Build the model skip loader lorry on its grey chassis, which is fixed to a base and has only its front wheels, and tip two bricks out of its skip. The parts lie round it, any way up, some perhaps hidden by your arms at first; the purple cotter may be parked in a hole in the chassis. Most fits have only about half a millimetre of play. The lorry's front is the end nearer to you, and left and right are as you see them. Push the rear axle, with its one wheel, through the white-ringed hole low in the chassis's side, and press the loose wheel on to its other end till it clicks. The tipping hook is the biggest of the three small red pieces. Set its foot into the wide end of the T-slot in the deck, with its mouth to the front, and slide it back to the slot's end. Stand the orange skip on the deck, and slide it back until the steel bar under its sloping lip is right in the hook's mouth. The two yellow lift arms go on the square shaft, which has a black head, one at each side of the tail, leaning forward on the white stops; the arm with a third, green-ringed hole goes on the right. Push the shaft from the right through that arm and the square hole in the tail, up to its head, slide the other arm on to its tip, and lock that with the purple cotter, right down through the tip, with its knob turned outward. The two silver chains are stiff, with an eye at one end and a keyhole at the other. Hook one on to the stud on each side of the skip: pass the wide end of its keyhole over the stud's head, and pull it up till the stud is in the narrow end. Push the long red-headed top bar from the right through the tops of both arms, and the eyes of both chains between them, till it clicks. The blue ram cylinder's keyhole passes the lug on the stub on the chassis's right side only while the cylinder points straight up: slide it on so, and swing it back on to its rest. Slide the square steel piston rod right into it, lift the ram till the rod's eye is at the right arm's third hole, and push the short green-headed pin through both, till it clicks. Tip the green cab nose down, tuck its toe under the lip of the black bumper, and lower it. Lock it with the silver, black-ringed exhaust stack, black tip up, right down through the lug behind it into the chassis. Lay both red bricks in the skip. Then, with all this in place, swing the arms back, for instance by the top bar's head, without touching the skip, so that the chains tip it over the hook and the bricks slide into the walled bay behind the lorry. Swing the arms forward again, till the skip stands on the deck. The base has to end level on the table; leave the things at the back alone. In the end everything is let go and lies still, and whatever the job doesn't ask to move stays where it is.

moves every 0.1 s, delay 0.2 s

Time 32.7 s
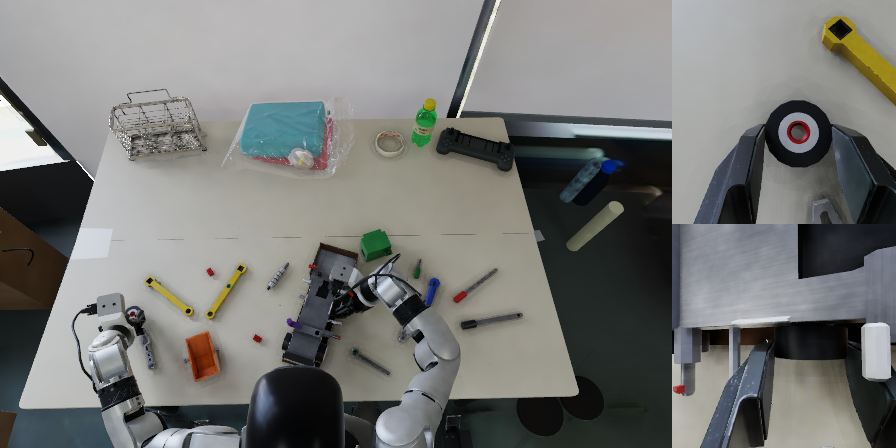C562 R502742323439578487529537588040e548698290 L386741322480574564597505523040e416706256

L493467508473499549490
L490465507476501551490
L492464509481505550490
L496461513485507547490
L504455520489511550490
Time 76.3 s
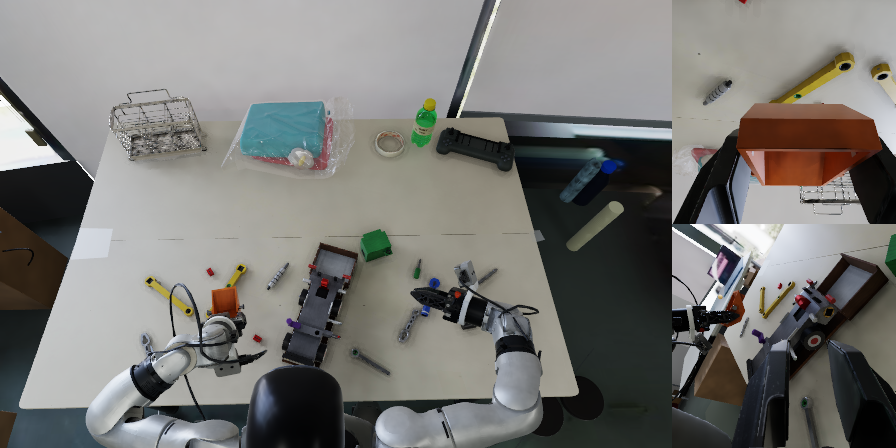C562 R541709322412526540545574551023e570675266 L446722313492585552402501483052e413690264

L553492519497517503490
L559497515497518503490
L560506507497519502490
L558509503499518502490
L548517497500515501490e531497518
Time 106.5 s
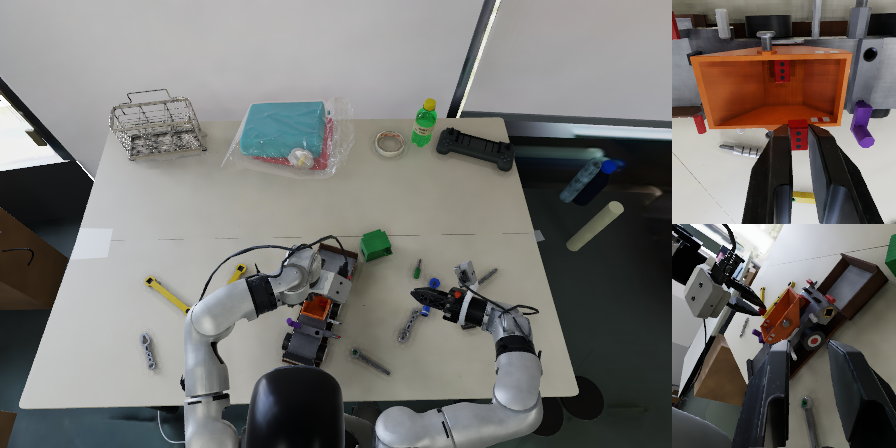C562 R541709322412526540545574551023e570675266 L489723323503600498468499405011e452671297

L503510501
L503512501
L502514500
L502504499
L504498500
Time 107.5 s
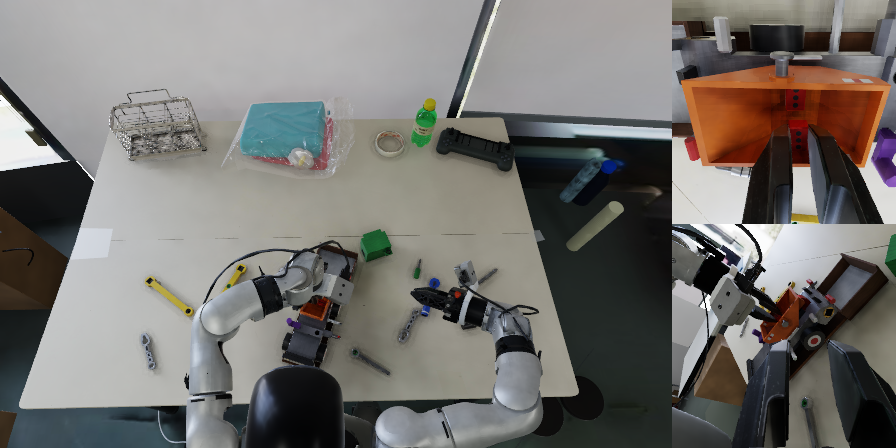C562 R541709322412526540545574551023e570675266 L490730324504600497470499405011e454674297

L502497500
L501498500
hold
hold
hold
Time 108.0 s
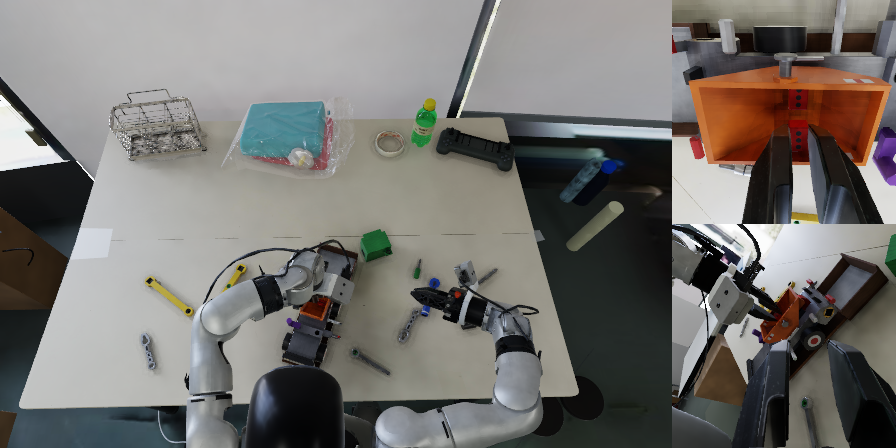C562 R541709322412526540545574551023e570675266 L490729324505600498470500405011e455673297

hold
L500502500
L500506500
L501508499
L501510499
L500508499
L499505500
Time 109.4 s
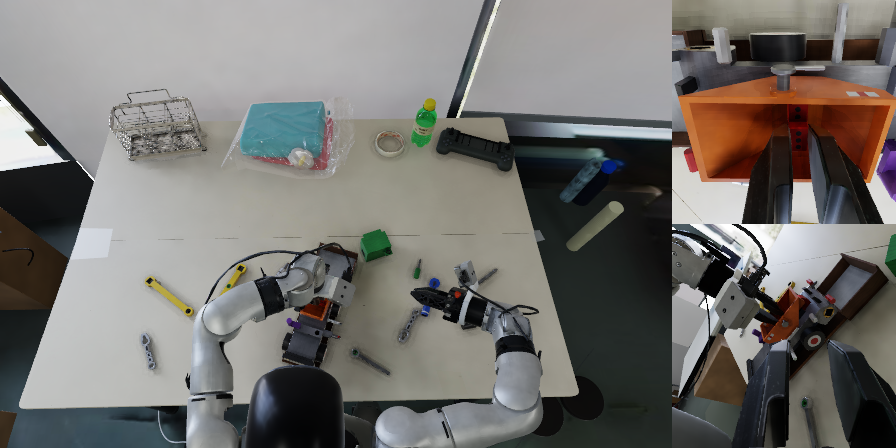C562 R541709322412526540545574551023e570675266 L491731323506600498469499405011e455675297

hold
hold
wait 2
L500500500500500500514
L500500500500500500509
L500500499500500500506
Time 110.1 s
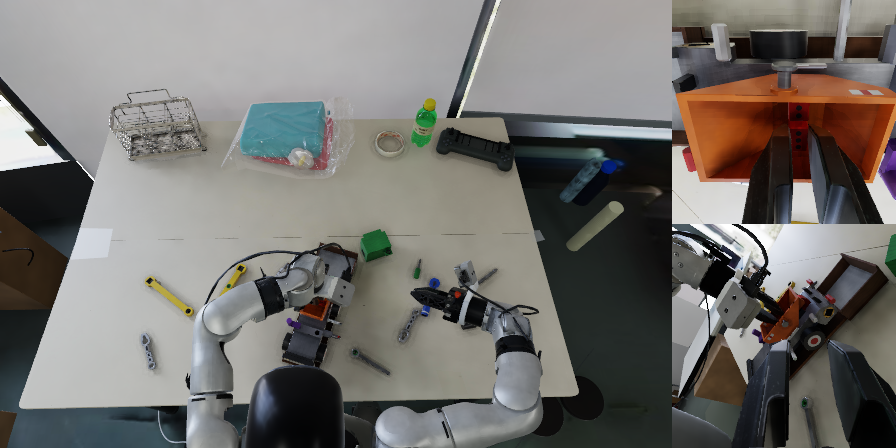C562 R541709322412526540545574551023e570675266 L490732324505600498469499405012e455675297

hold
hold
hold
L499488500
L498477500
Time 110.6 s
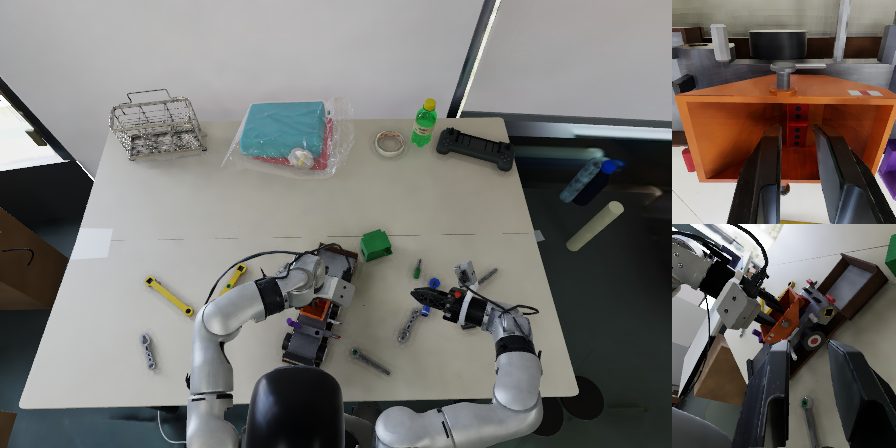C562 R541709322412526540545574551023e570675266 L490732323505600498469499405020e454674297

L484467501504513502500
L471465500508525503500
L457475500513539506514
L452487498515547508514
L454497498515547508508
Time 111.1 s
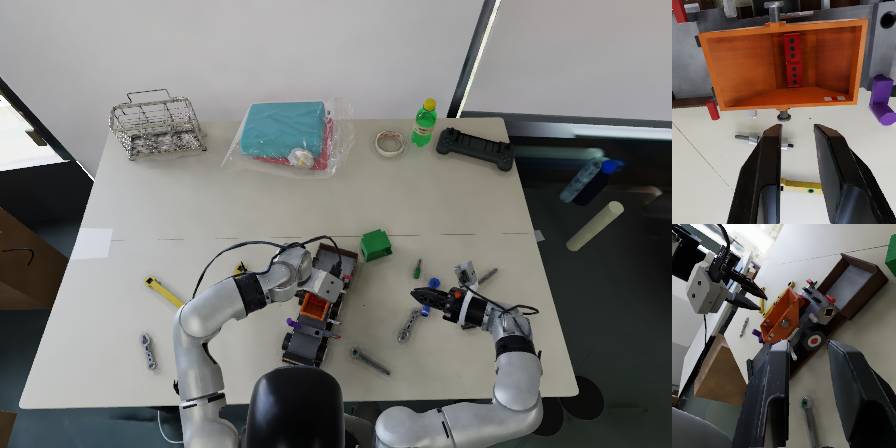C562 R541709322412526540545574551023e570675266 L482720326503600506455507411022e446668294

L459502498514545507500
L463509498512542507500
L462512499512541507500
L462517499512541507500
L460520500512540507500
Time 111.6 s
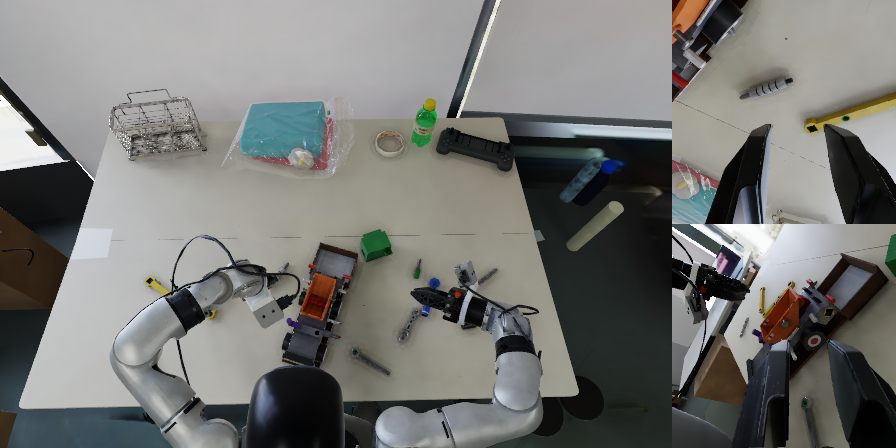C562 R541709322412526540545574551023e570675266 L460719326503596527411514456033e426666283

L463522500511535507500
L466522500510531506500
L471521501509527505500
L472520503509525505500
L474521503508523504500
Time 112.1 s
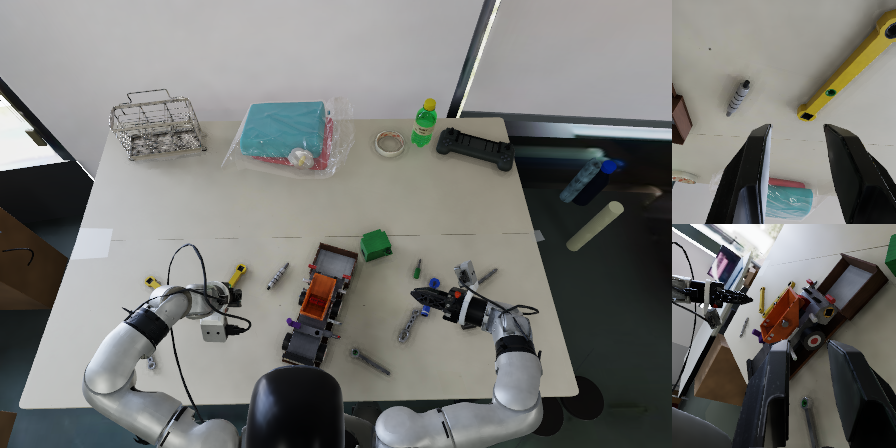C562 R541709322412526540545574551023e570675266 L443728326513591539401510510033e417669273

L475521504508521504500
L479520504507517503500
L482520503506514503500
L489512502504508502500
L494505502502503501500
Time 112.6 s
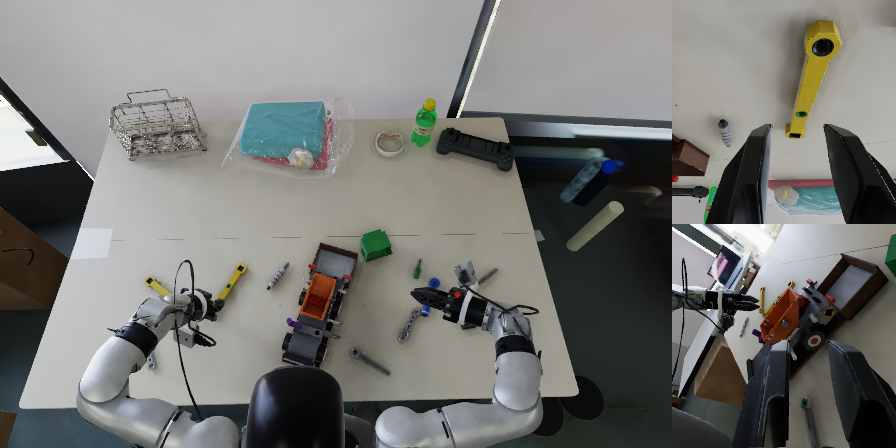C562 R541709322412526540545574551023e570675266 L433737327522588543409502541033e414672269

hold
L498502499
L500502499
L500502499
L499502499
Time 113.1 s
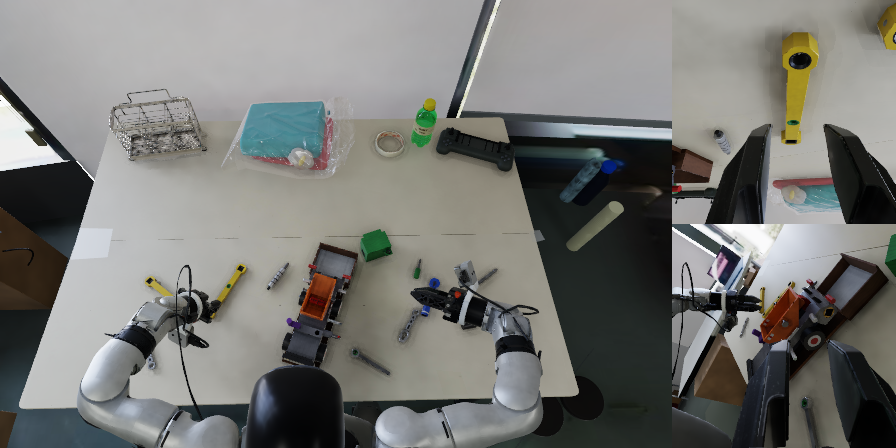C562 R541709322412526540545574551023e570675266 L431739327523587545411500546033e414674269

hold
hold
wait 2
L502507503
L504513506
L503514508
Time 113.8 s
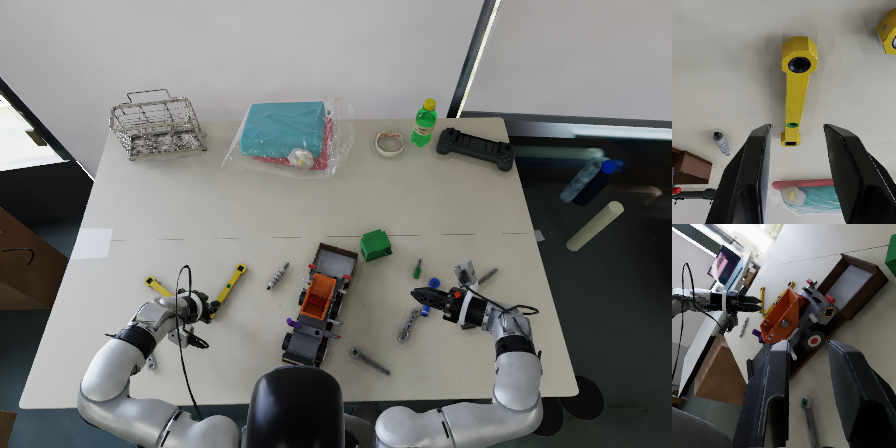C562 R541709322412526540545574551023e570675266 L431740327523587544411500545033e414674270

L501511507
L500508506
L500506504
L500505504
L500505504
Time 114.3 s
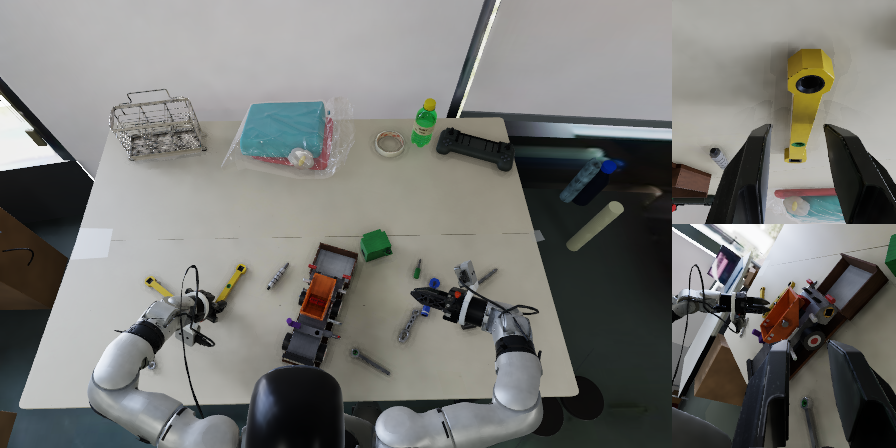C562 R541709322412526540545574551023e570675266 L433746329523587544411501546033e416677273

L501506505
L501506505
L500504503
L499501501500499500467
L499500500500499500467
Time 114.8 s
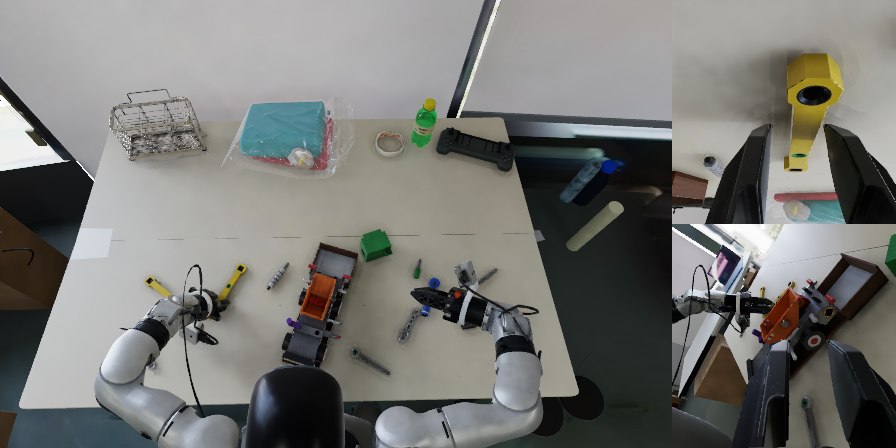C562 R541709322412526540545574551023e570675266 L433748331523587544411500546033e417679275

L499500500500499500481
L499500500500499500487
L499500500500500500487
L499500500500500500487
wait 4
L500488500
L501477499
L517464498496498497490
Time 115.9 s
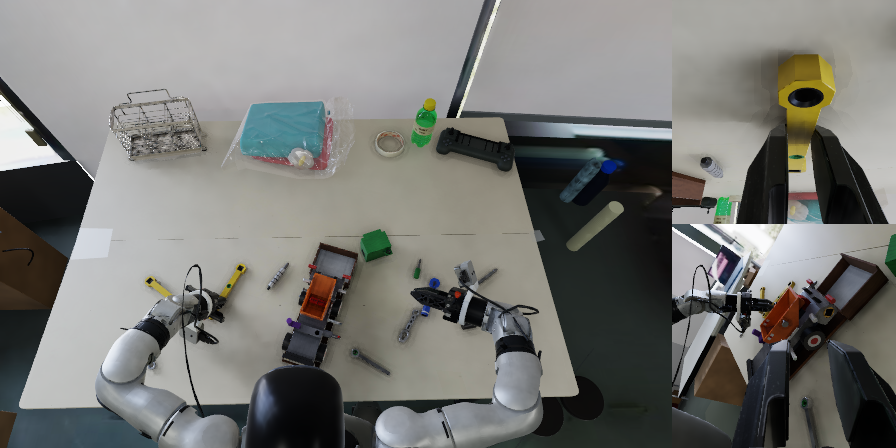C562 R541709322412526540545574551023e570675266 L433748332523587544411500545014e417678275

L532460496491495494490
L546456494486492490490
L553455492482489488490
L554458492480488486490
L552460492479487486490
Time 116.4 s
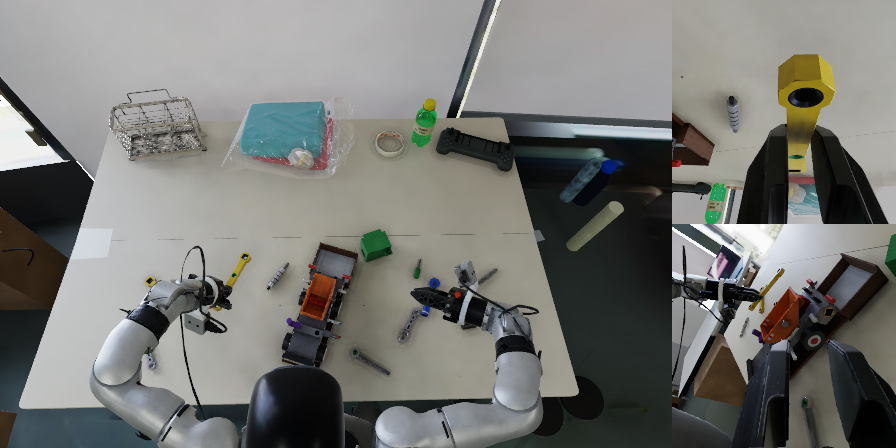C562 R541709322412526540545574551023e570675266 L442732332524589538408508538014e419671277

L547465493481487486490
L543467494482487487490
L539472494483488488490
L538473495483488487490
L539473496482487486490
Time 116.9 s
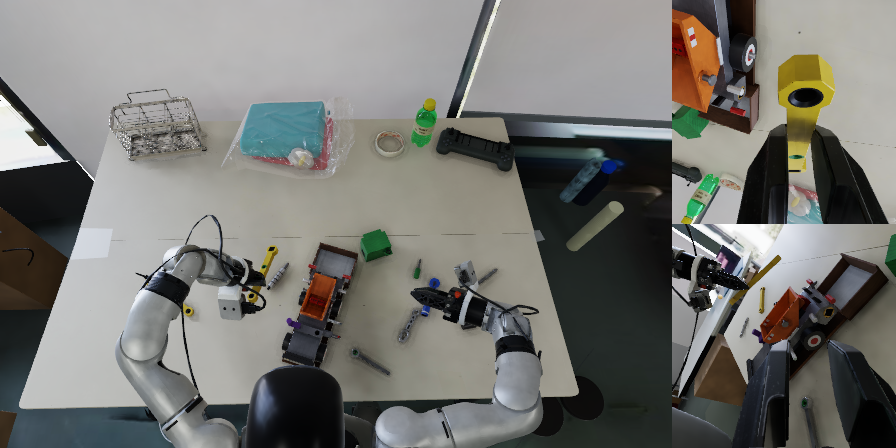C562 R541709322412526540545574551023e570675266 L463717331534592519406532514014e430665286

L542471497481485485490
L551468497476481482490
L557467497471477479490e519506509
L556471498469475477490e514509508
L552474497469476477490
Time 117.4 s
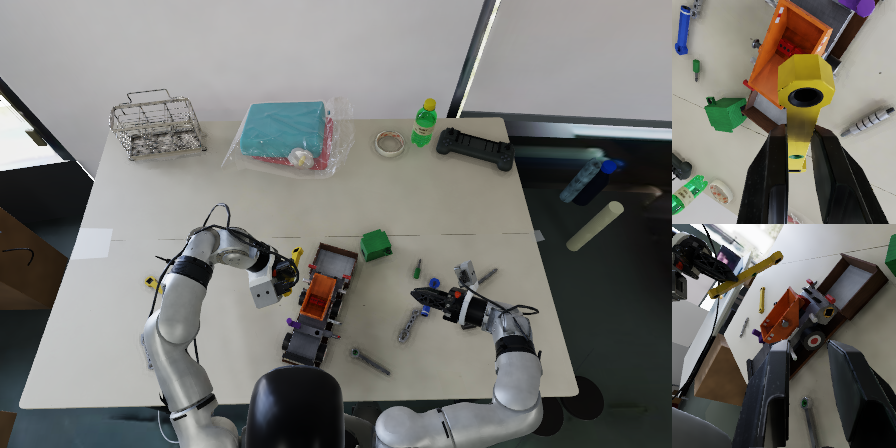C562 R541709322412526540545574551023e570675266 L481707329549587501414548481014e440663291

L548482496470478478490
L545490495469478478490
L539501497470478479490
L534508497470478479490
L522516498478484484490
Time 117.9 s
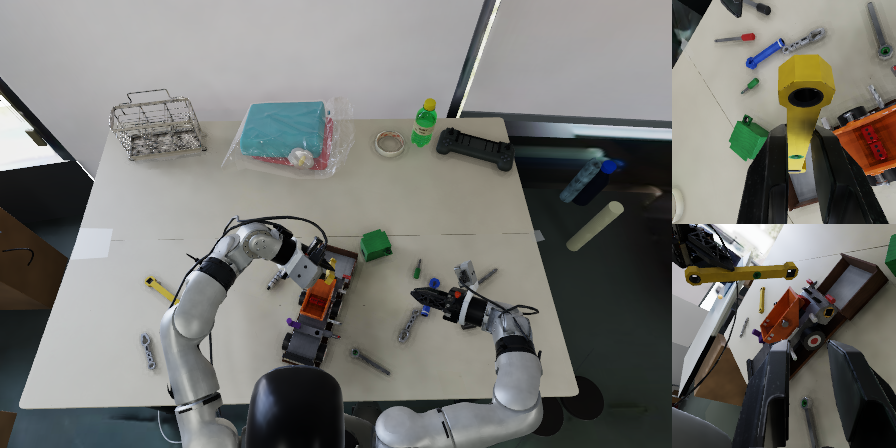C562 R541709322412526540545574551023e570675266 L501703328575565489447550431014e444667294

L513518499486490488490
L507509500495495493490
L506498500499498496490
L505493500
L504493500
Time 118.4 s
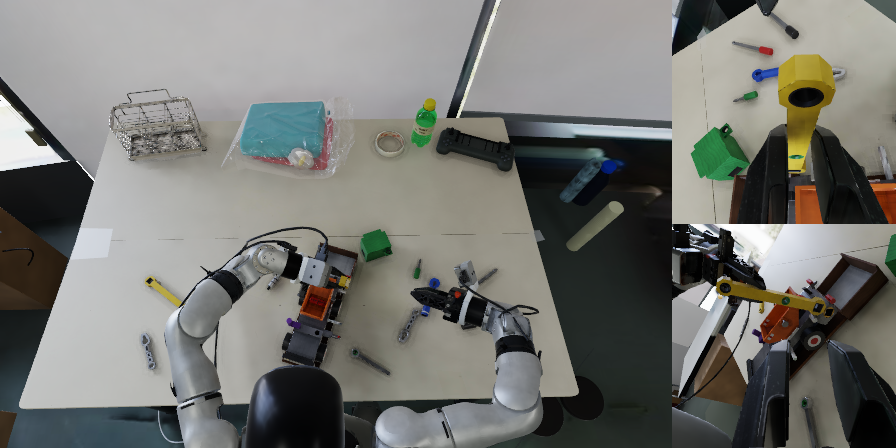C562 R541709322412526540545574551023e570675266 L507711327587548491471536411014e443675295

L504493501
L504493500
L503494501
L502495501
L502497500
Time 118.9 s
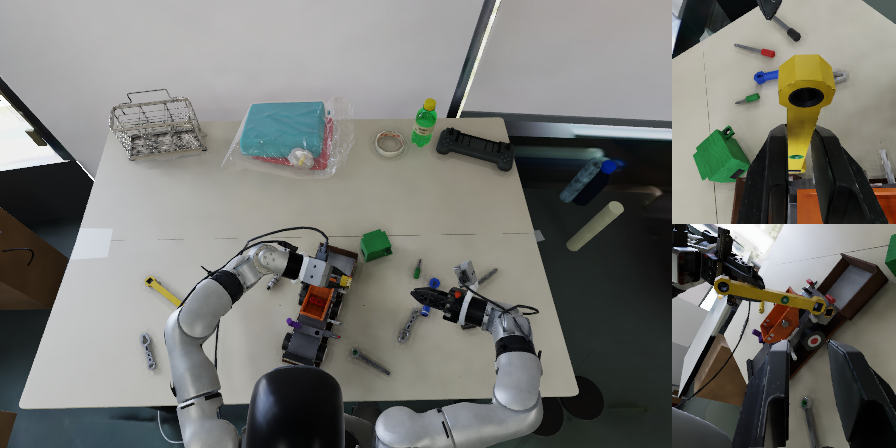C562 R541709322412526540545574551023e570675266 L508711327588547491471536411014e443675295

L501498500
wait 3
L500504500
L499509501
L498513501
L496515502
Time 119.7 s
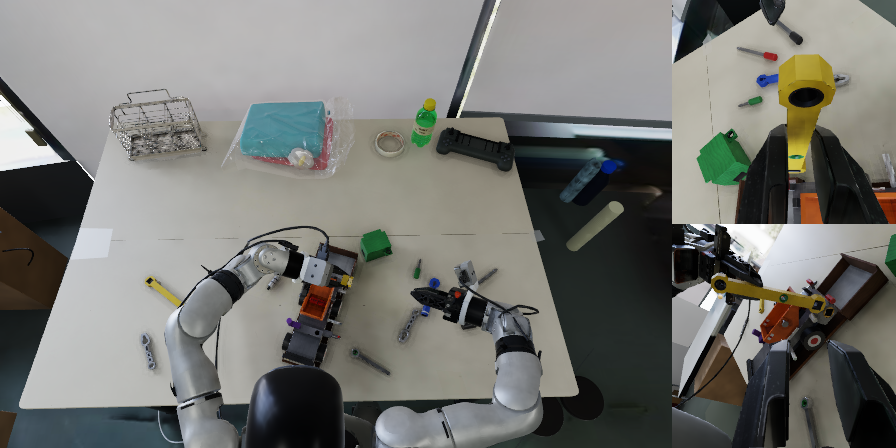C562 R541709322412526540545574551023e570675266 L509710327588546491472537411014e443675295

L497516501
L497517501
L497513500
L497513501
L497513502
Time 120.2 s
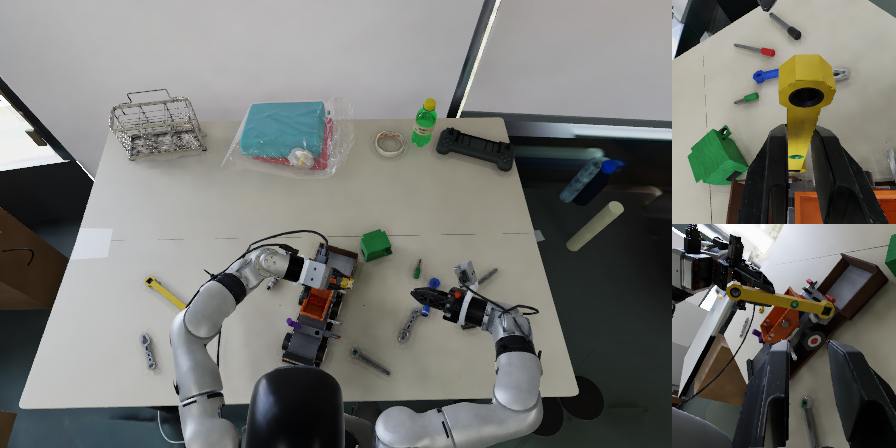C562 R541709322412526540545574551023e570675266 L509715327589545491472537412014e444679296

L496515503
L495511500502500500490
L495509497503500500490
L494508496504500500490
L494509495504501500490
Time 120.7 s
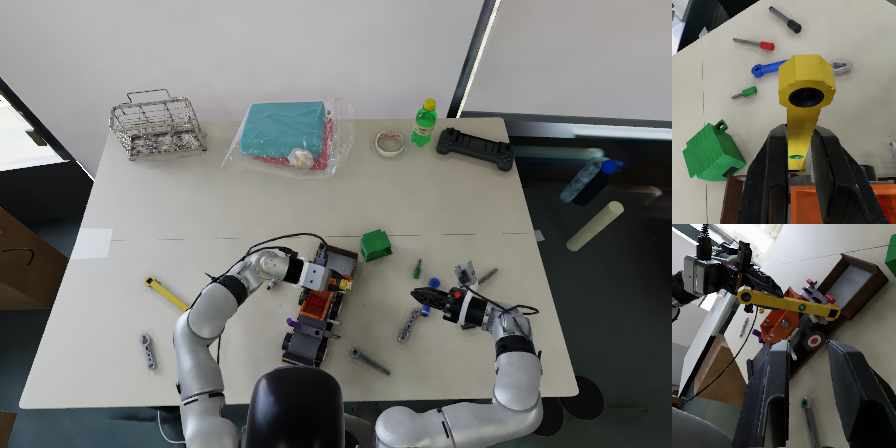C562 R541709322412526540545574551023e570675266 L508718328589545492473539412014e444681296

L496507495503501500490
L497507496
L498506496
L499505497
L498505497
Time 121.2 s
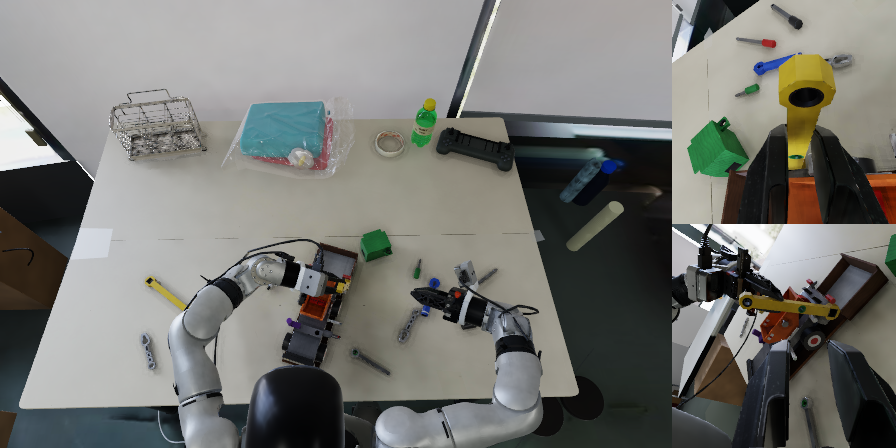C562 R541709322412526540545574551023e570675266 L507719327590544495474543414014e443681295

L498505498
L499504498
L499503498
hold
hold
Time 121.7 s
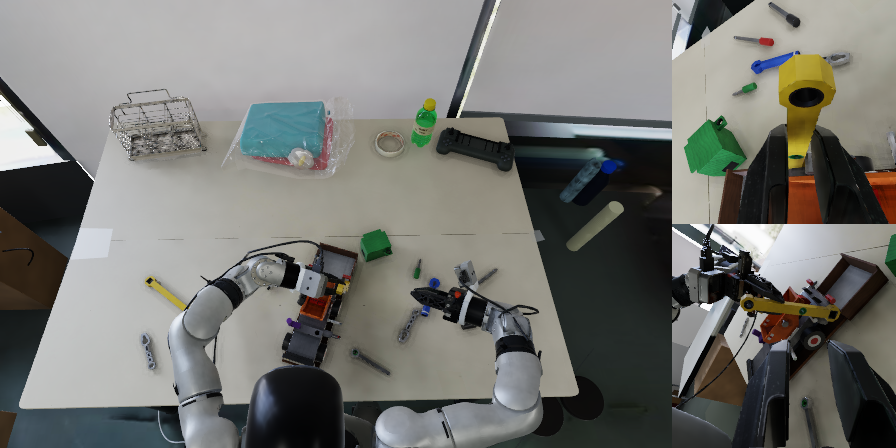C562 R541709322412526540545574551023e570675266 L507720327589545495473543414014e443681295

hold
hold
R504505499499497493500
R507510498499495486500
R514518496503495475500
R519525493508495469500
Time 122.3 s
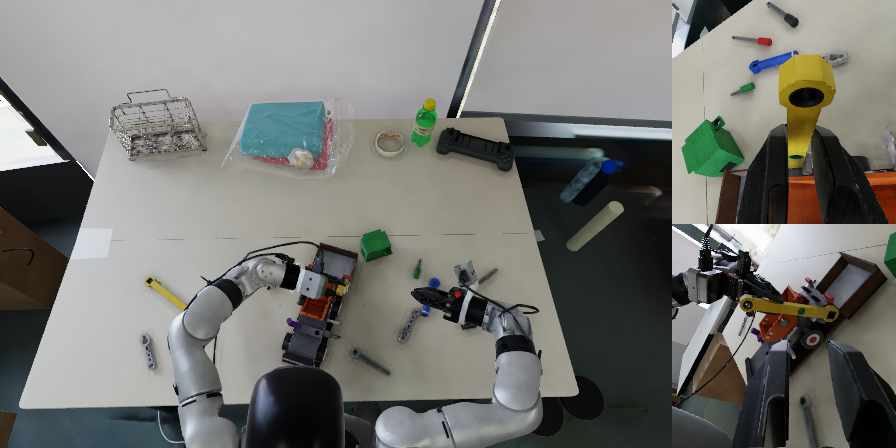C562 R542709322413529539547572551023e570674266 L507720326589545494473543414014e442681295

R519524494513499471515
R516522495516503477515
R512517497516507484509
R509513499517508489500
R507509501515510493500
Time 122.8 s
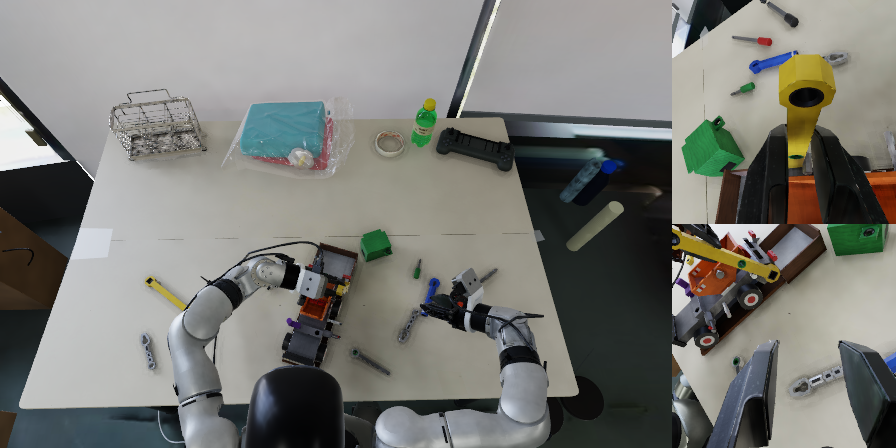C562 R550719319429554545569541559037e571672261 L506720326589545494473543414014e442681295

R506507501514512495500
R507506500513514497500
R508507499513516498500
R511509499513521498500
R513509499513526499500
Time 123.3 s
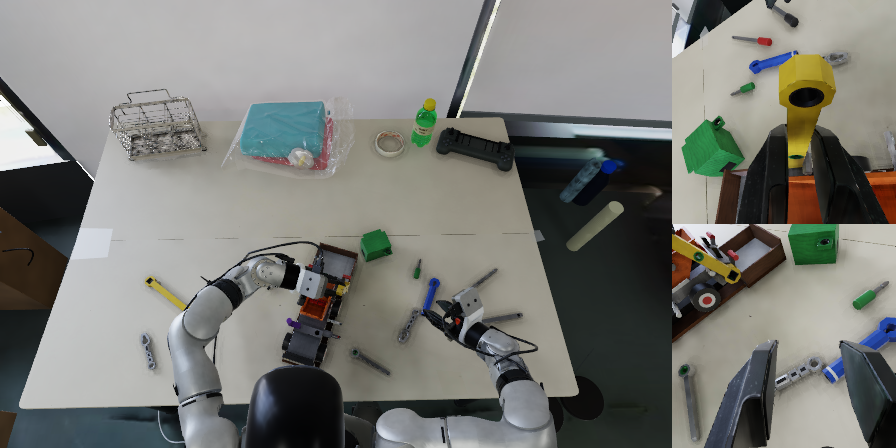C562 R553724319444549567582521553038e571671257 L506720326589545494473543414014e442681295

R515512497513534500500
R517513496512541501500
R516513494509544502500
R516511493506545503500
R515510492502542504500e499532505
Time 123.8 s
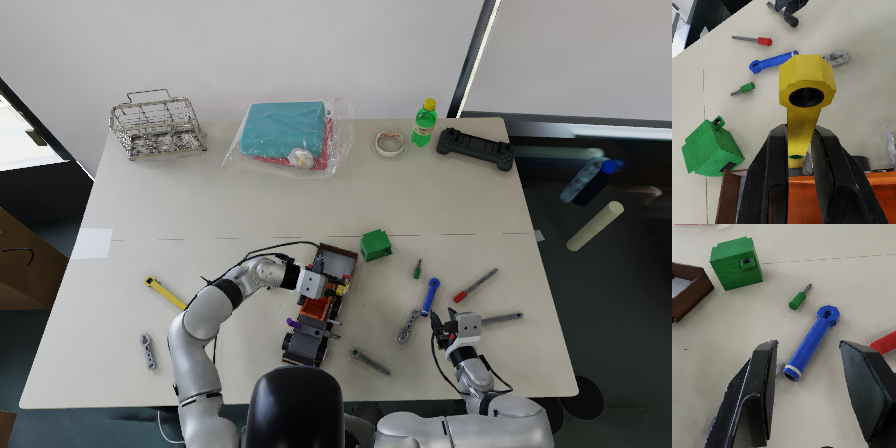C562 R560730319486535593599514510038e572678258 L506720326589545494473543414014e442681295

R513510492499540504500e496531505
R511508494497538504500
R508506497496537504500
R509509494491539504500
R510511493489541504500
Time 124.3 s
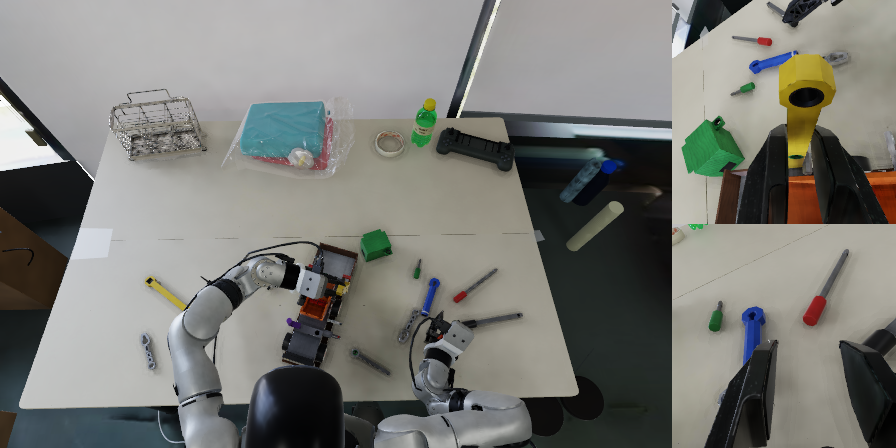C562 R566736317544536582583518447038e569694262 L506720326589545494473543414014e442681295

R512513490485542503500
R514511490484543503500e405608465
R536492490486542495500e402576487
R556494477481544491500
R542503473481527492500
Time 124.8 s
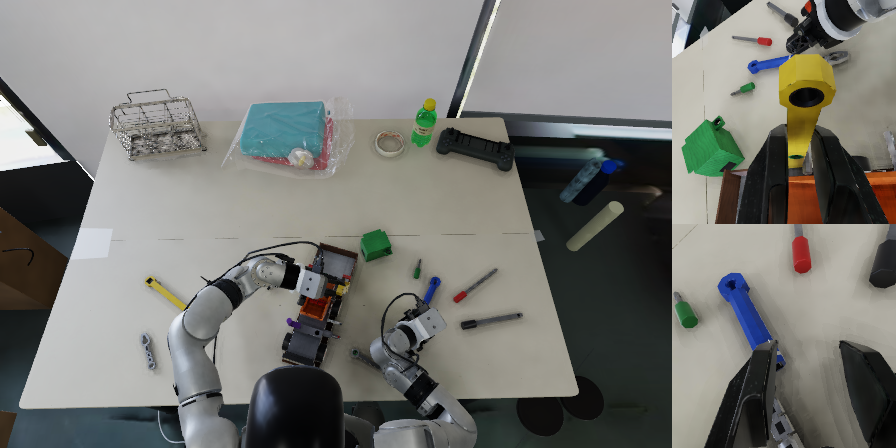C562 R559742320569554549547518414038e554718260 L506720326589545494473543414014e442681295

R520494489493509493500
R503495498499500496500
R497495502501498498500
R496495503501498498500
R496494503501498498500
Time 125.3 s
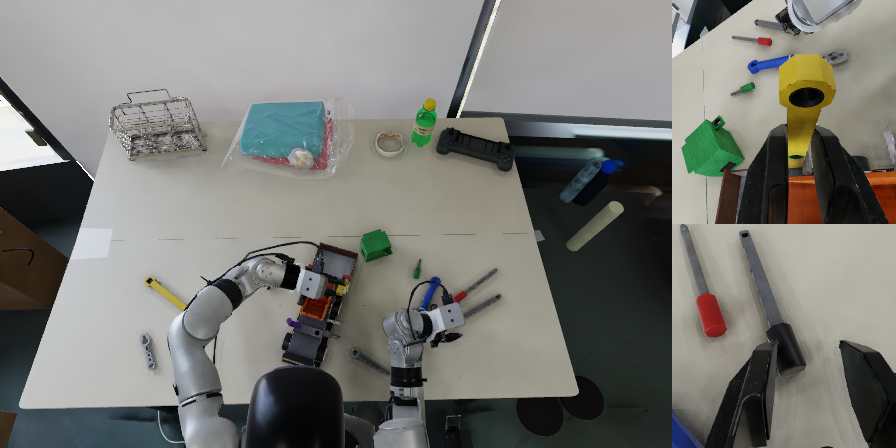C562 R572744314582555515518500402038e537726262 L506720326589545494473543414014e442681295

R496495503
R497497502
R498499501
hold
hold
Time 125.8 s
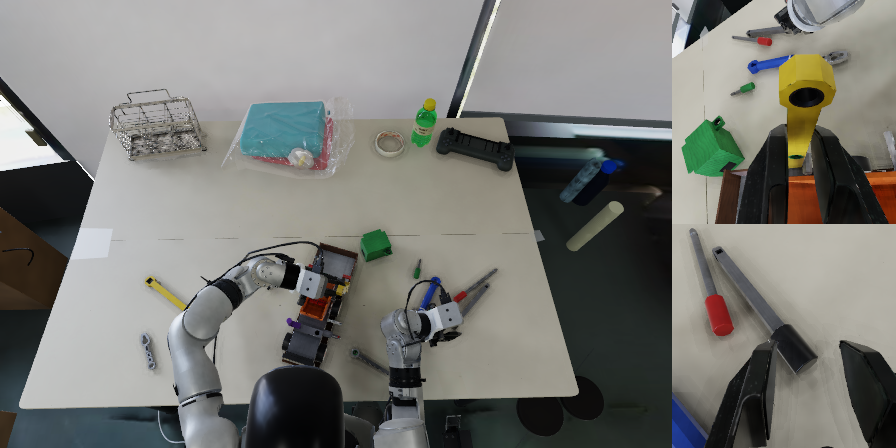C562 R571742315583553517520500402038e536726262 L506720326589545494473543414014e442681295

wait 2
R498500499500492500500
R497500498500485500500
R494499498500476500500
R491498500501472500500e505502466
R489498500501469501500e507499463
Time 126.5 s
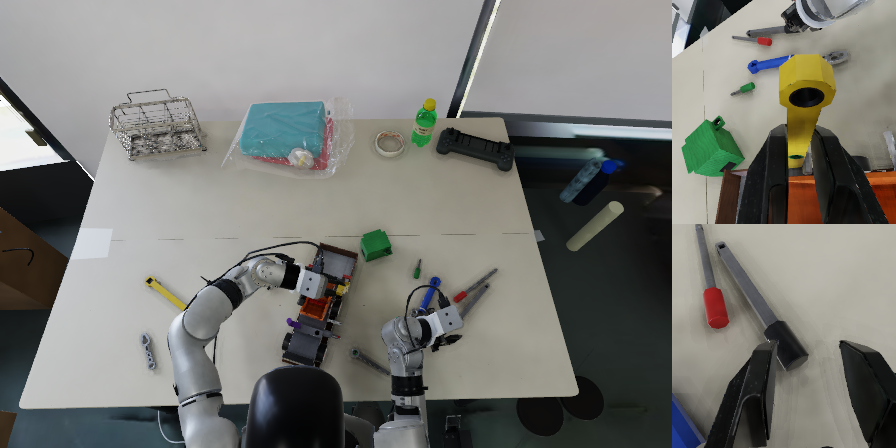C562 R571743313581553524529499404038e538727257 L506720326589545494473543414014e442681295

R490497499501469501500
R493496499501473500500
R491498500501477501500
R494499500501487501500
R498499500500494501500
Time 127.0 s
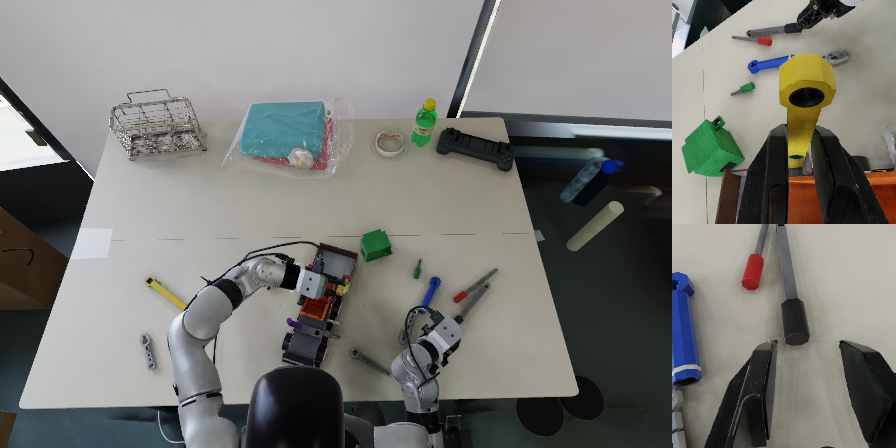C562 R567742311564552556567498426038e544725242 L506720326589545494473543414014e442681295

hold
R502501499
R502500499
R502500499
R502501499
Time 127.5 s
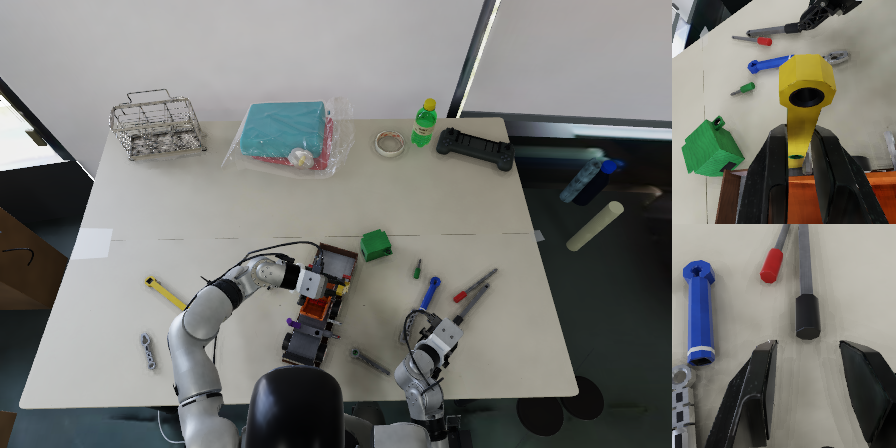C562 R566742312559552562573499432038e546724240 L506720326589545494473543414014e442681295

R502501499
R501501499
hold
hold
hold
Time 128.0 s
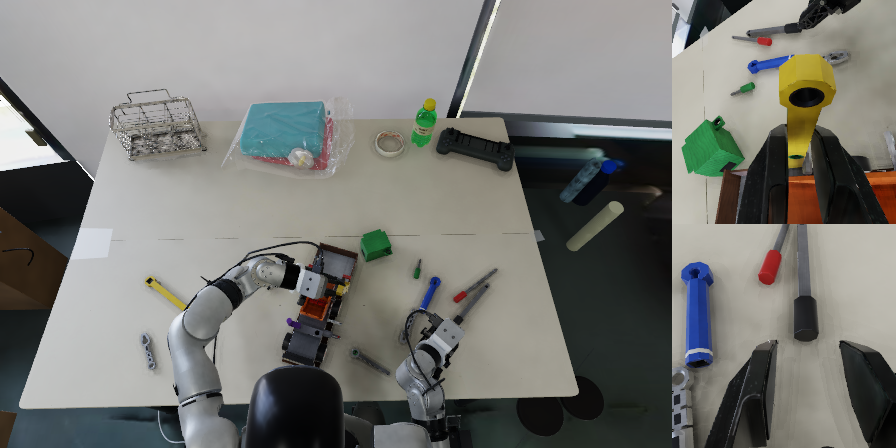C562 R566742311558553562573499432038e546724240 L506720326589545494473543414014e442681295

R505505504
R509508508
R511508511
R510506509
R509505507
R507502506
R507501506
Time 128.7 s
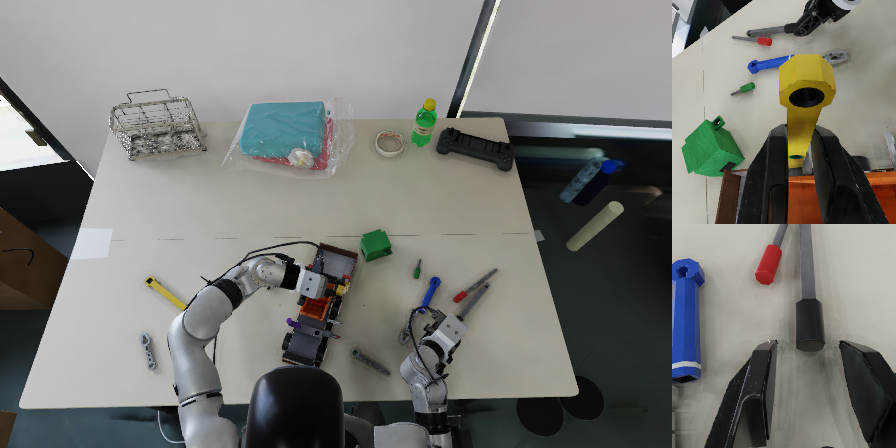C562 R569746314557554561573499432038e547724242 L506720326589545494473543414014e442681295

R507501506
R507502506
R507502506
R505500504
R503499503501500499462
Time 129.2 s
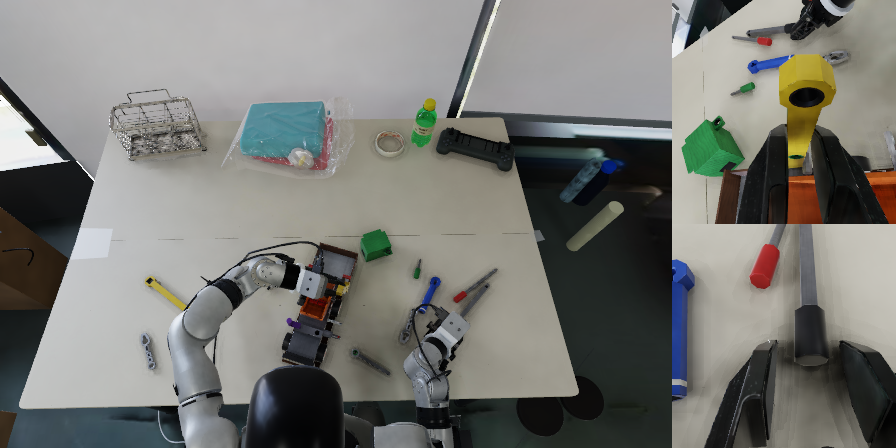C562 R571748316557554561573499432038e548724244 L506720326589545494473543414014e442681295

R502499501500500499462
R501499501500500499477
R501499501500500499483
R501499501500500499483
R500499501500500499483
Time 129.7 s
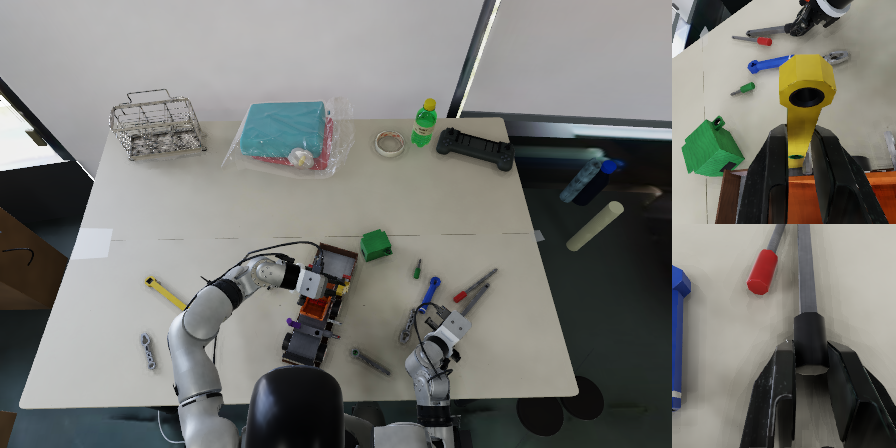C562 R572748317558553562573499432018e548724244 L506720326589545494473543414014e442681295

hold
hold
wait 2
R500487501
R499475501501498500490
R492475504502483496490
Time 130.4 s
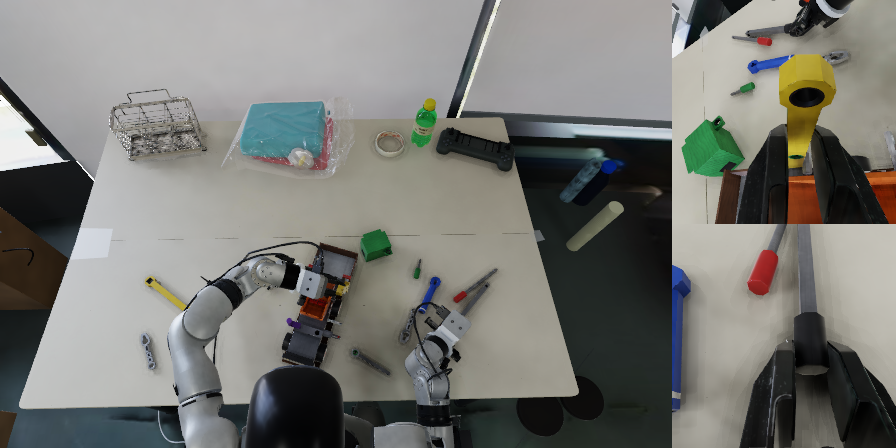C562 R572747317558553561573498432018e549723244 L506720326589545494473543414014e442681295

R485481507503469493490
R480491508503460491490
R477493511504457490490
R479494510505459490490
R481496508504462491490
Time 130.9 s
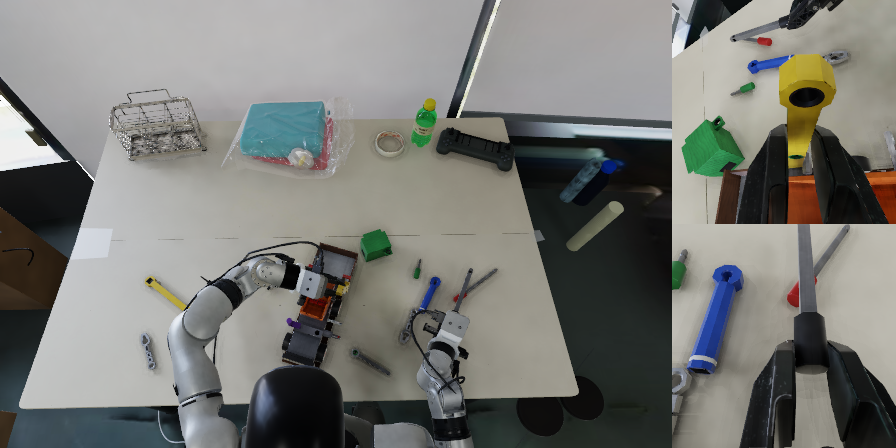C562 R568741318536548580592492463018e556717238 L506720326589545494473543414014e442681295

R483496507504464491490
R485496506504465491490
R486497505504465491490
R487498504503465491490
R487497505504465490490
